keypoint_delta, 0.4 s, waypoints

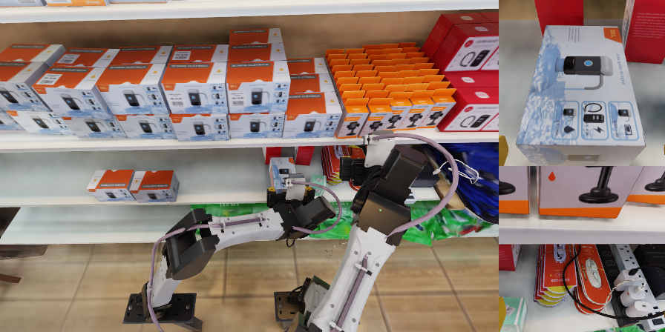R 304 465 387, 28 39 88, 95 -24 -19, 93. L 122 668 427, -4 38 92, 100 1 4, 94. Camera 748, -1 78 62, 100 1 0

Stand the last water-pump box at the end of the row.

R500500500496501501504499499 L495523564503503499494501498
